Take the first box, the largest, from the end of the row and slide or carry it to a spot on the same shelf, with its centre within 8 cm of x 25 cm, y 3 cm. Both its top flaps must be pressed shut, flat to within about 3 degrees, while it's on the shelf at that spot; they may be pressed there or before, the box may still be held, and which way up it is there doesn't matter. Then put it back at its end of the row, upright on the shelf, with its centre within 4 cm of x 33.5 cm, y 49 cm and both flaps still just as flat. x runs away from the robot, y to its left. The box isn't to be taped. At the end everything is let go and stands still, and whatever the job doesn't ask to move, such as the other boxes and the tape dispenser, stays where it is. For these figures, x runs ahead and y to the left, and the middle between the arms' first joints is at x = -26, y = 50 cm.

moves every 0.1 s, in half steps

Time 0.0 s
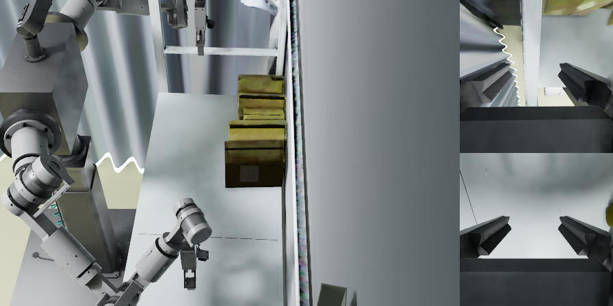C549 R469878462500600503502503400075e429843427 L470849694499600497498497400074e445819735

R508496516502496496500
R518492536504492494500
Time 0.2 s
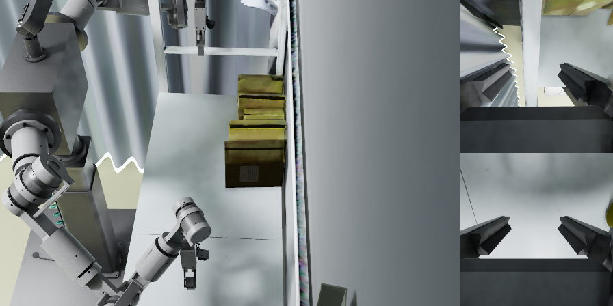C549 R469877464501600503503503400075e429843428 L470849694499600497498497400074e445819735

R532484566506488488500
R545478590508482482500e532488526
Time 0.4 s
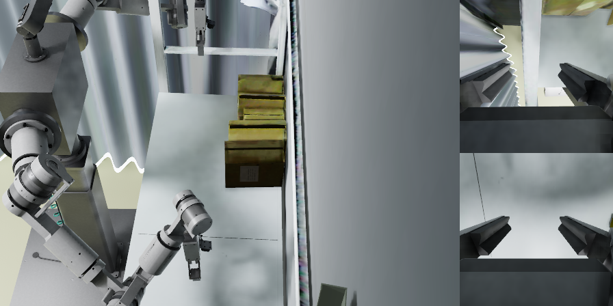C549 R473876472506600505508505400075e433842431 L470849694499600497498497400074e445819735

R553474606510478480500e538484530
R561468618512474478500
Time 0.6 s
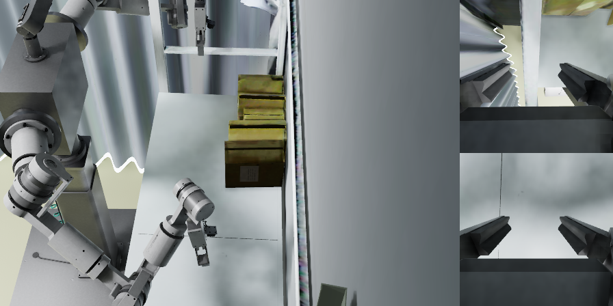C549 R479873483513599510517507402075e437840435 L470849694499600497498497400074e445819735

R561468622512474476500
R561468622512476476500
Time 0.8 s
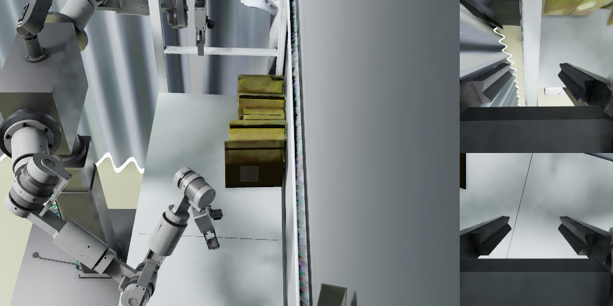C549 R486870496521597515527509404075e440840441 L470849694499600497498497400074e445819735

R559470622512476476500
R559470624512476476500
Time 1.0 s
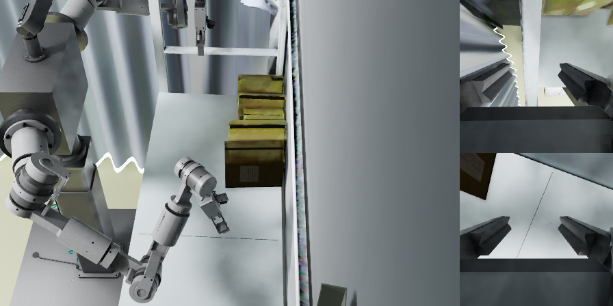C549 R493866509528594521536510407075e443840447 L470849694499600497498497400074e445819735

R557472626512476478500
R555474626512476478500
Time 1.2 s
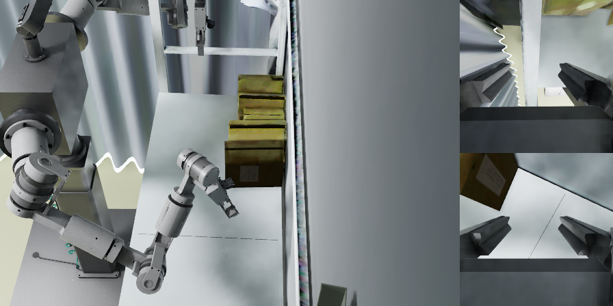C549 R498864519532591526543510410075e445839452 L470849694499600497498497400074e445819735

R553478626512476476500
R553480626512476476500
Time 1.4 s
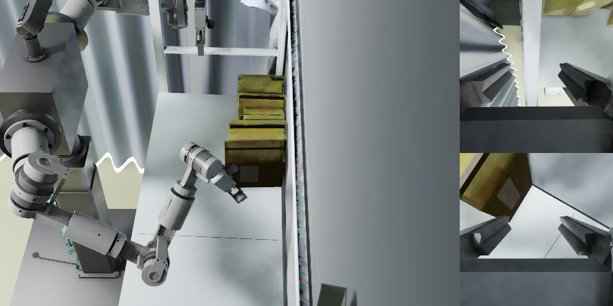C549 R505862535539585535554509417075e446839458 L470849694499600497498497400074e445819735

R551482630512476478500
R547484630512476478500
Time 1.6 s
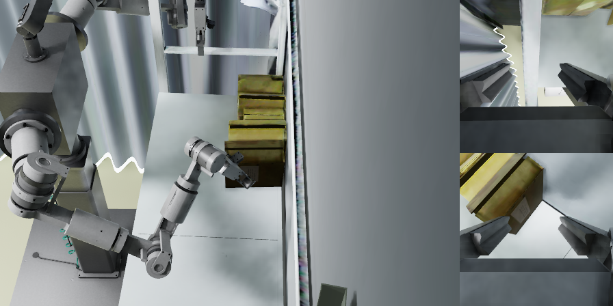C549 R511860549542581542562508422075e447840464 L470849694499600497498497400074e445819735

R541490626512476478500e490516562
R539496624510478478500e484518564
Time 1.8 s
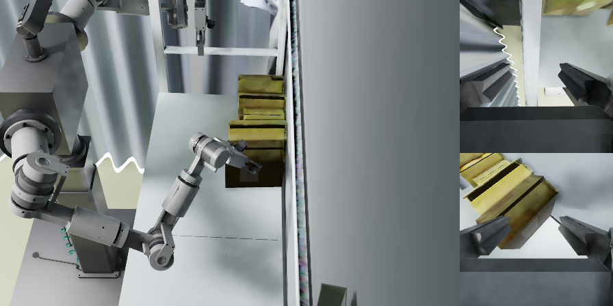C549 R515859559545576547568505427075e446840469 L470849694499600497498497400074e445819735

R529502606510482482500
R519504588508484486500
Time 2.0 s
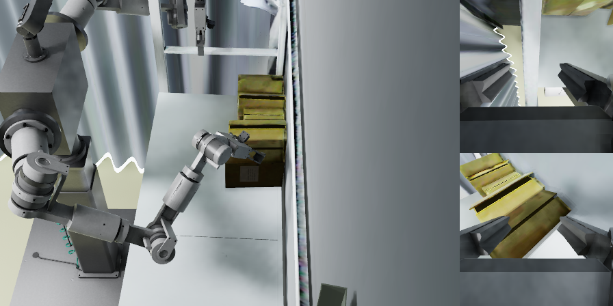C549 R518859571546571553574502432075e445842475 L470849694499600497498497400074e445819735

R512504560506490490500
R508502538504494494500
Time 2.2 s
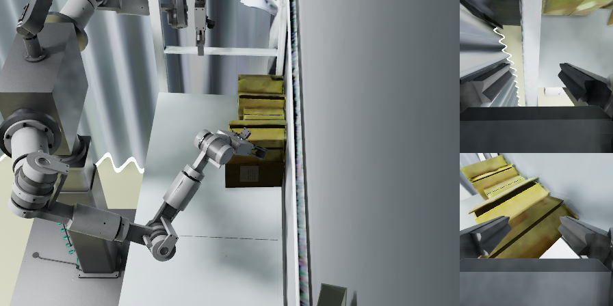C549 R520860578547568556577500436075e444843477 L470849694499600497498497400074e445819735

R502502520e490508520
R500498506e490508514
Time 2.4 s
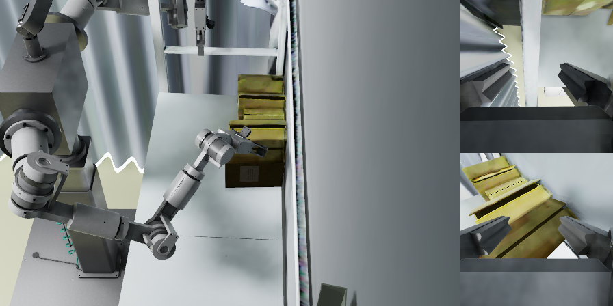C549 R521860580547568557577499437075e444843479 L470849694499600497498497400074e445819735

hold
hold
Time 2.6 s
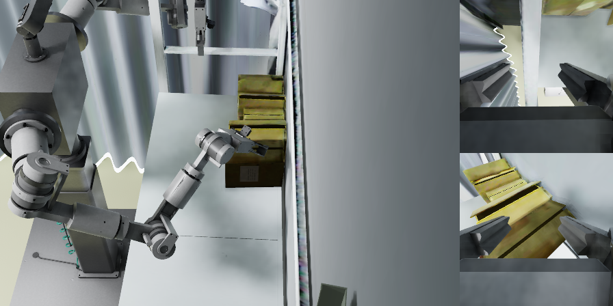C549 R521859580547567557577500436075e444843479 L470849694499600497498497400074e445819735

hold
R508508506
R518518508
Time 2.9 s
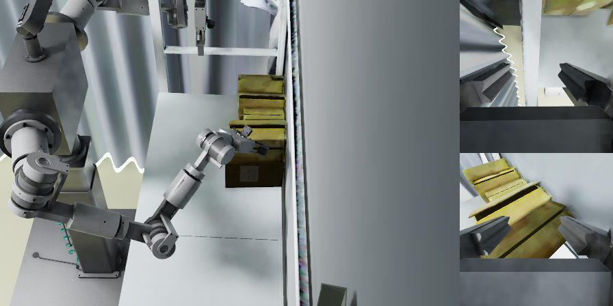C549 R522860580547567557577500437075e444843480 L470849694499600497498497400074e445819735

R522526508
R522528508
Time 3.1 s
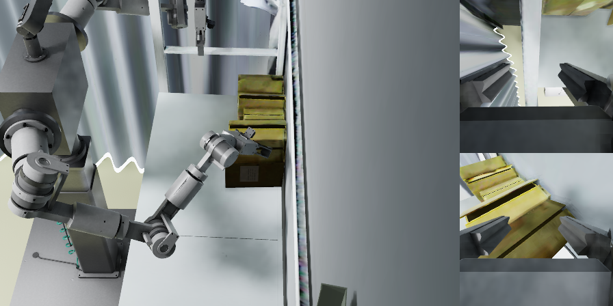C549 R525863581547567557577500436075e443843480 L470849694499600497498497400074e445819735

R514528506
R508528504e484514512
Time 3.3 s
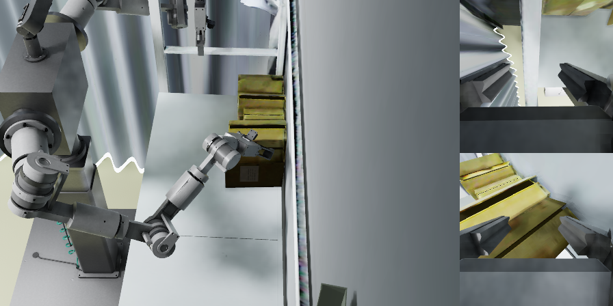C549 R526865581547567557577499436075e443843480 L470849694499600497498497400074e445819735

R504524502e484514512
R500516502
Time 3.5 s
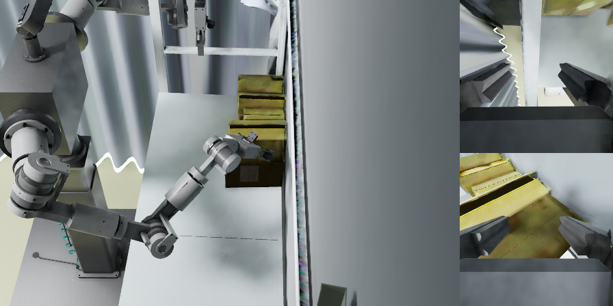C549 R527868582547567557577500437075e441845482 L470849694499600497498497400074e445819735

R496508488
R494502476
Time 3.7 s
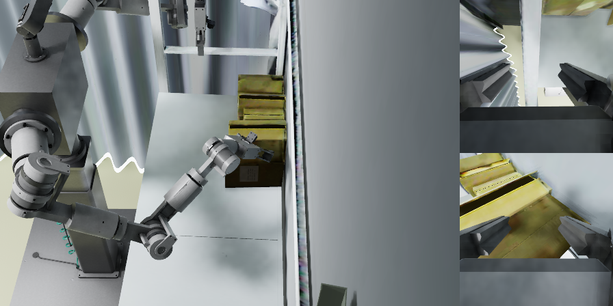C549 R526868581547566558577500437075e440846481 L470849694499600497498497400074e445819735

R492504464
R492502458
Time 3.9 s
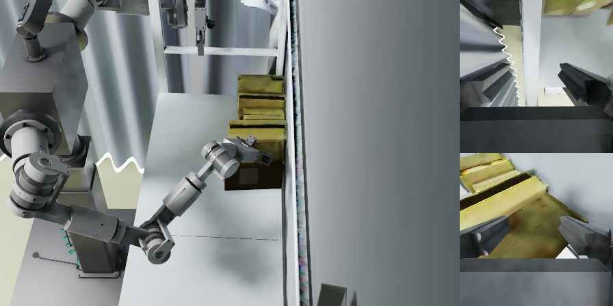C549 R525868577547566558577500437075e440847478 L470849694499600497498497400074e445819735

R496502466
R496502476
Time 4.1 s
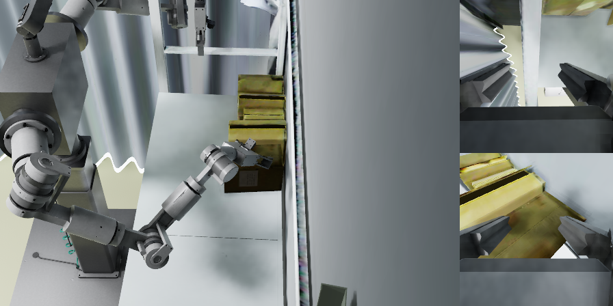C549 R525868575547566558577500437075e439848476 L470849694499600497498497400074e445819735

R498502488
R500504496e494506506
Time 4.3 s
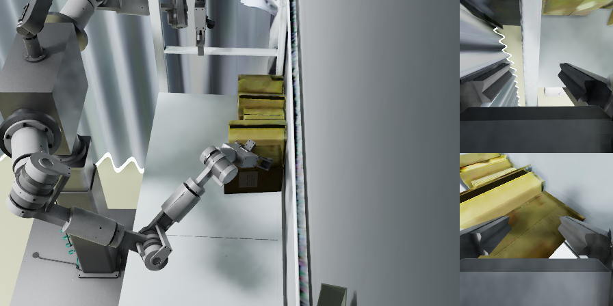C549 R524868573547566558577500437075e439848475 L470849694499600497498497400074e445819735

Re494506508
hold
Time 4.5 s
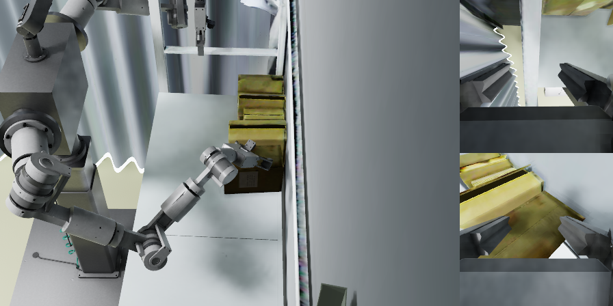C549 R524868573547566558577500437075e438849475 L470849694499600497498497400074e445819735

hold
hold
R494502480
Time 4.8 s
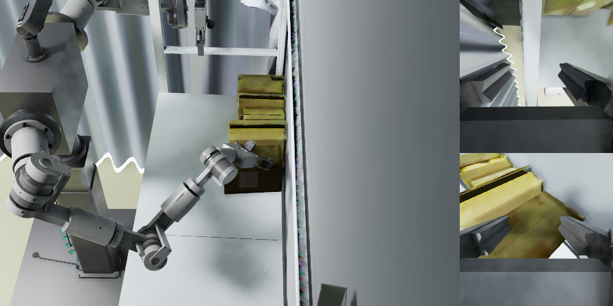C549 R524868573547566558577500437075e438849475 L470849694499600497498497400074e445819735

R492502460
R492502448
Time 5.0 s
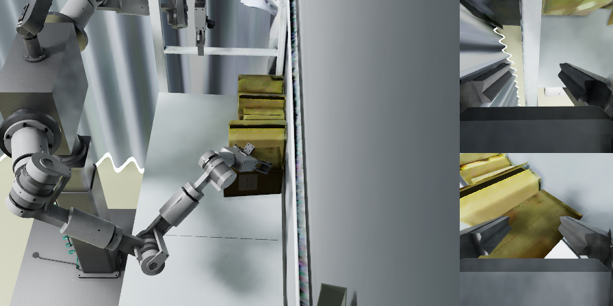C549 R523868568547566558577500437075e437850471 L470849694499600497498497400074e445819735

R490502442
R494490462490494496500
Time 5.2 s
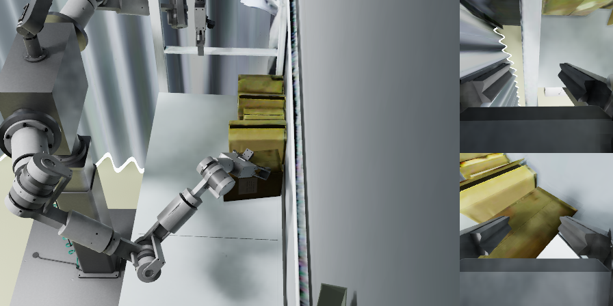C549 R522868562547567557578499437075e437850467 L470849694499600497498497400074e445819735

R496480484480490492500
R498464502462486488500
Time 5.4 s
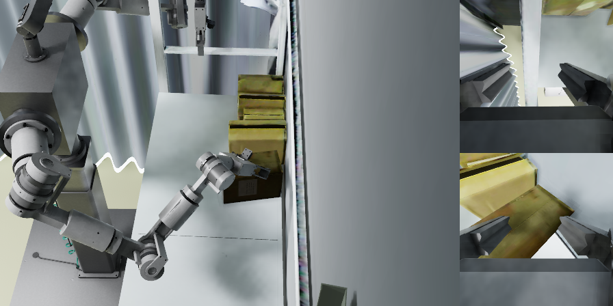C549 R522868560546570554580494440075e439848467 L470849694499600497498497400074e445819735

R498448514450482484500
R492460534448480482500
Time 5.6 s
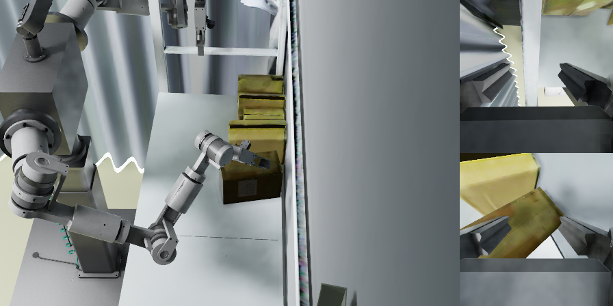C549 R521862562548578540583474451075e448838475 L470849694499600497498497400074e445819735

R488476552448480482500
R484488558448480482500e513448618
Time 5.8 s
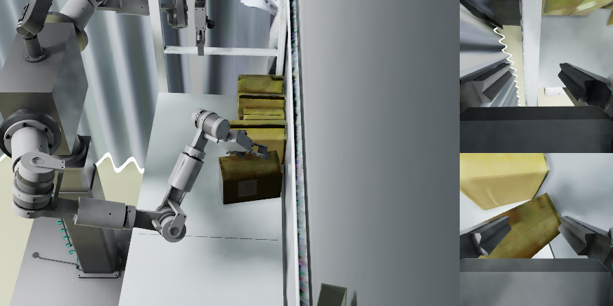C549 R520861567551582527584460464075e452831486 L470849694499600497498497400074e445819735

R484492558448480482500e491462626
R482494564450480482500
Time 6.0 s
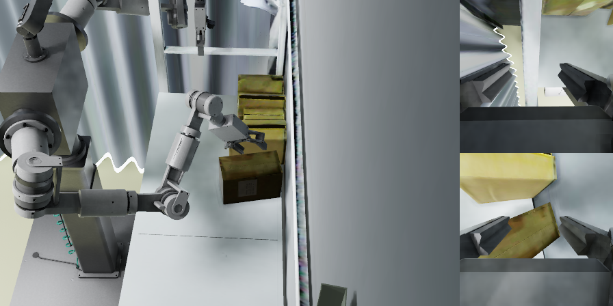C549 R519860571554583517584451475075e452828496 L470849694499600497498497400074e445819735

R482494562450480482500
R480498552458484486500
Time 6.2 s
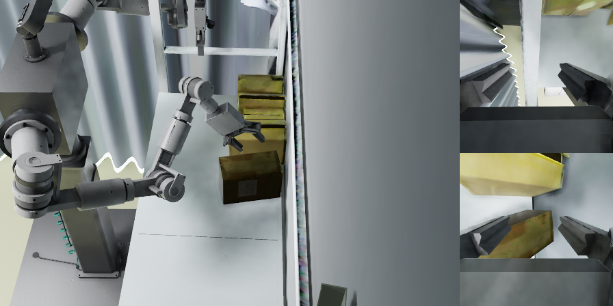C549 R518860577558581505581442493075e444827512 L470849694499600497498497400074e445819735

R484498540468488490500
R492498522484494494500
